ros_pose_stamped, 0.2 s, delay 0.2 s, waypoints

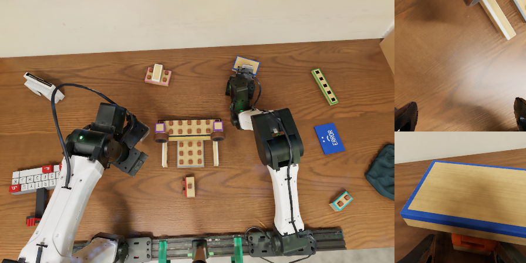R 607 -192 19, 90 -20 -39, -22 -97 -2, 46. L 261 194 181, 20 -4 -98, -58 -81 -9, 81. Camera 48 -5 911, 35 0 -94, -4 -100 -1
right_pose: {position: {x: 0.6071, y: -0.1922, z: 0.0194}, orientation: {x: 0.828, y: -0.098, z: 0.550, w: 0.055}}
right_gripper: {position: 0.0464}
left_pose: {position: {x: 0.2612, y: 0.1940, z: 0.1815}, orientation: {x: -0.946, y: 0.309, z: -0.101, w: 0.014}}
left_gripper: {position: 0.0808}

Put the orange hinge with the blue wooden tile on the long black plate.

right_pose: {position: {x: 0.6080, y: -0.1947, z: 0.0150}, orientation: {x: 0.834, y: -0.093, z: 0.542, w: 0.053}}
right_gripper: {position: 0.0469}
left_pose: {position: {x: 0.2616, y: 0.1938, z: 0.1815}, orientation: {x: -0.944, y: 0.313, z: -0.105, w: 0.009}}
left_gripper: {position: 0.0807}
